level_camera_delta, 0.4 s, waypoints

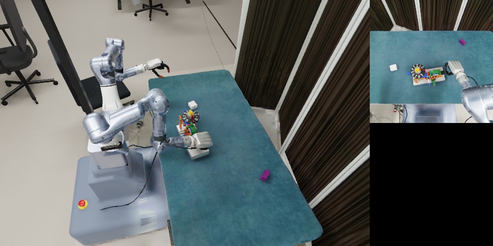R 67 982 738, -24 71 66, 94 0 35, 0, tips -16 102 95, -37 108 127, -34 77 77, -48 82 64, -65 80 58. L -139 917 1264, 67 69 -29, 74 -58 33, 45, tips -4 93 123, 12 128 148, 13 82 71, 32 78 72, 49 80 66. Camera 1142, -1 75 67, 100 1 0

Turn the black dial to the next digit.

R493512510501498501499t500500500i500499500m500500500 L500500500500500500504t500500500i500499500
